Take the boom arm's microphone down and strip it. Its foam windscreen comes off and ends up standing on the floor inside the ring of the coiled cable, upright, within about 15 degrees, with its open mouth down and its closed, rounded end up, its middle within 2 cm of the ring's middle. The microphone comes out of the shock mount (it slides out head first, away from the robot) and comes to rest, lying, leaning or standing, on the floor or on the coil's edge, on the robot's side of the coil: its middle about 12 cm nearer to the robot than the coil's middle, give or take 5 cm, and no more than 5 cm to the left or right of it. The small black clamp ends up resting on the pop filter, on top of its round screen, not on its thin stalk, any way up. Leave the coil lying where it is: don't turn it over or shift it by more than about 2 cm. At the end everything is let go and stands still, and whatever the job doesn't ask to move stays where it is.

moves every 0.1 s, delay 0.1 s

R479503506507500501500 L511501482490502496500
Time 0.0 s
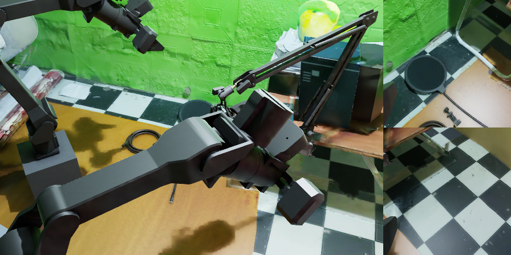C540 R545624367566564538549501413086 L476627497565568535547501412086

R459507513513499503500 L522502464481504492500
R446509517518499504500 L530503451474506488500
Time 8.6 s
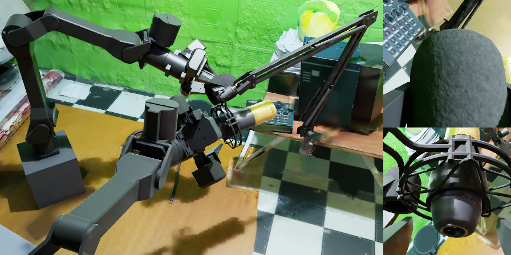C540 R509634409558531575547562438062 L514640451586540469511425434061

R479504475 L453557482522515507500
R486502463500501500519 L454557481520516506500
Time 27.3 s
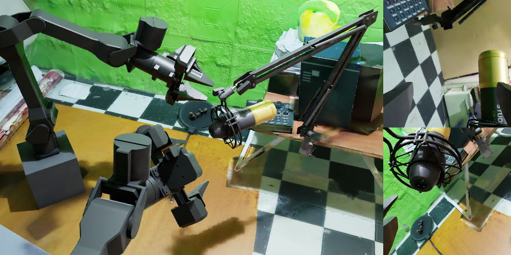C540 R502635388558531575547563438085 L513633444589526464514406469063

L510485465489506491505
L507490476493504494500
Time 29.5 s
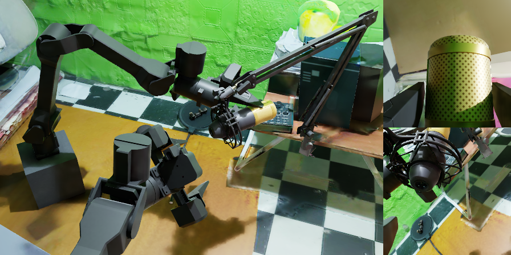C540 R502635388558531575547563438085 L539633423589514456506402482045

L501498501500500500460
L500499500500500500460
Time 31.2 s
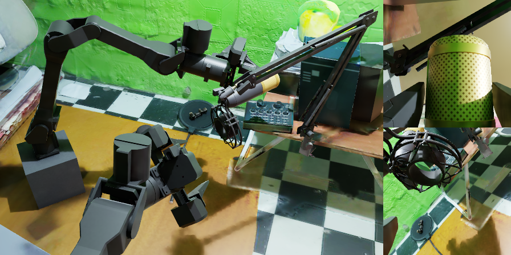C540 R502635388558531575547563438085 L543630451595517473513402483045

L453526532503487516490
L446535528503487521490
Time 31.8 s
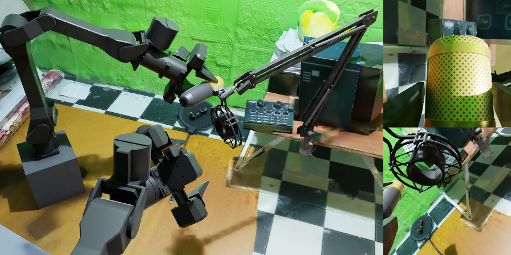C540 R502635388558531575547563438085 L508649471582557503557419487045

L440539527504486523490
L441539527503486523490
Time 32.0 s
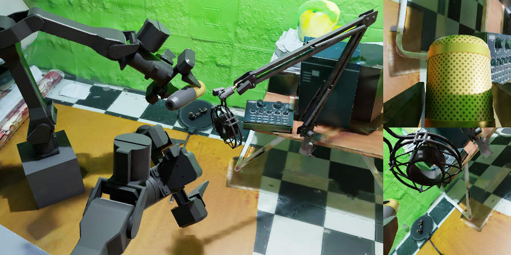C540 R502635388558531575547563438085 L495657476572569511570429490045

L442538527503486523490
L443537526503487522490
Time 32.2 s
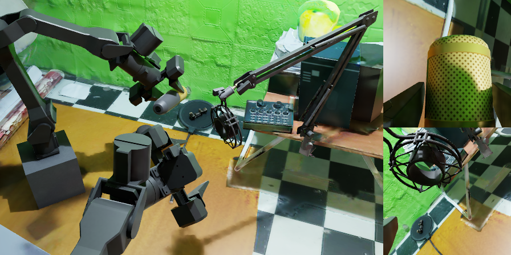C540 R502635388558531575547563438085 L484664481558579519581441496045

L442538525503487523490
L441539526503487523490
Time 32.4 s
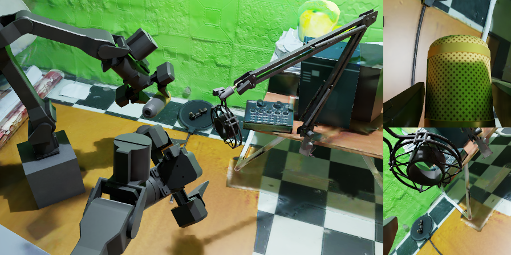C540 R502635388558531575547563438085 L472671486544586525589454502045

L440539526503486524490
L440538526503486523490
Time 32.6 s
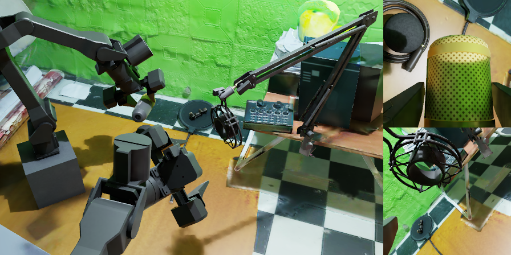C540 R502635388558531575547563438085 L460678491527591530595469510045

L441537526503487523490
L445539523503488521490
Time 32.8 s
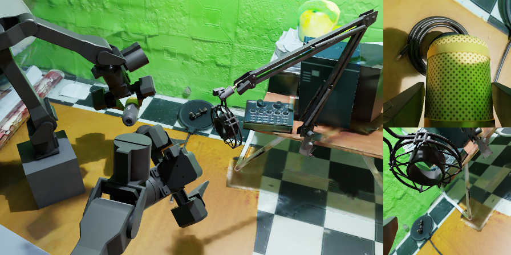C540 R502635388558531575547563438085 L448685496509594534597484518045

L448540521503489520490
L462541512502492514490
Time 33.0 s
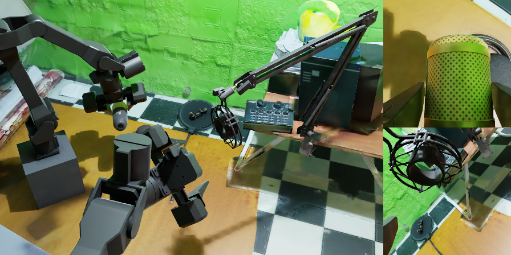C540 R502635388558531575547563438085 L438693500494593536597497525045

L474542506501496508490
L486542500500499503490
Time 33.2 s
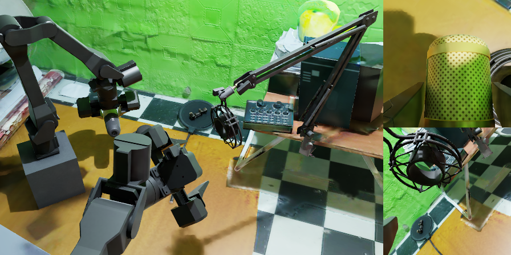C540 R502635388558531575547563438085 L432701501487592537596502528045

L491541498
L496536498
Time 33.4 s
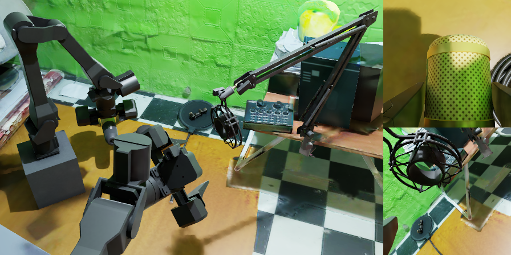C540 R502635388558531575547563438085 L430709501486592537596503529045

L498531499
L499524500
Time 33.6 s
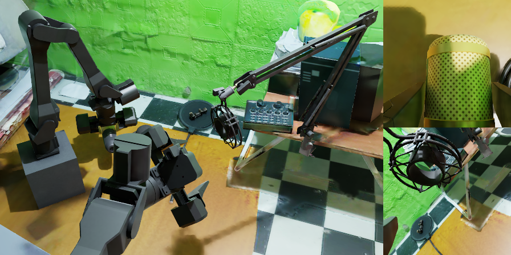C540 R502635388558531575547563438085 L430714501486592537596503529045

L498520500
L499513500
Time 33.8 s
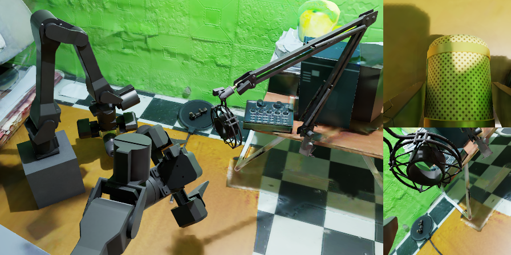C540 R502635388558531575547563438085 L430719501486592537596503528045

L499508499
L499503499
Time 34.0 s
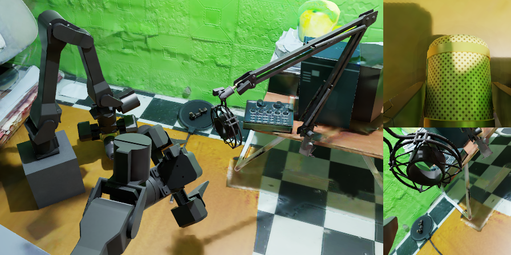C540 R502635388558531575547563438085 L430721501486592537596503528045

hold
L499501500500500501518
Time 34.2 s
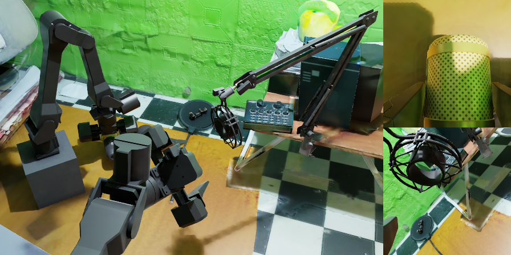C540 R502635388558531575547563438085 L430721500486592537596503528045

L499502499500500501518
L499501500500499500517
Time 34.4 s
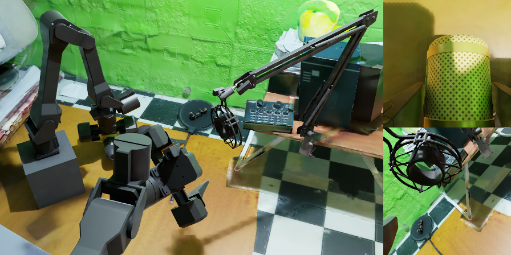C540 R502635388558531575547563438085 L430722500486592537596504528061

hold
hold
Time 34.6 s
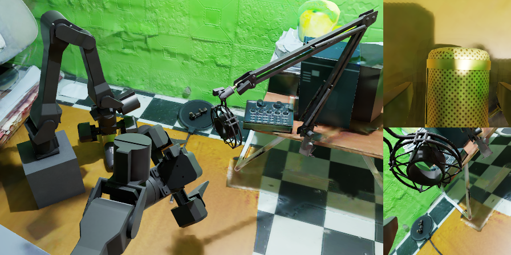C540 R502635388558531575547563438085 L429721501486592537596503529061

hold
hold
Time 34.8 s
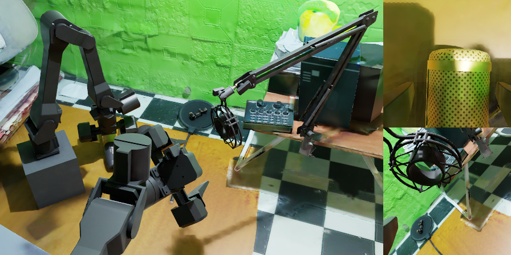C540 R502635388558531575547563438085 L430721501486592537596503529061

L501487500
L502474501
L503464500
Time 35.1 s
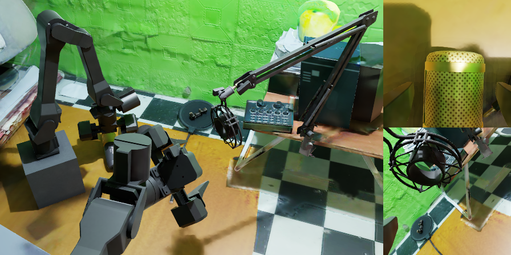C540 R502635388558531575547563438085 L430717501485592537596504529061

L504461500
L509457498500500500506
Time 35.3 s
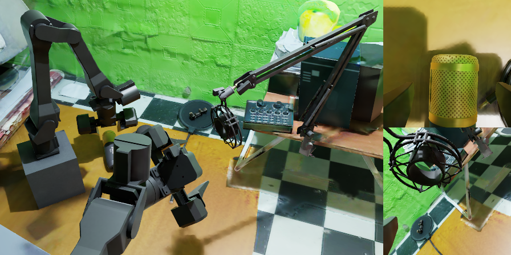C540 R502635388558531575547563438085 L430711501486592537596504529061

L513455496500500500506
L519451493500500500512
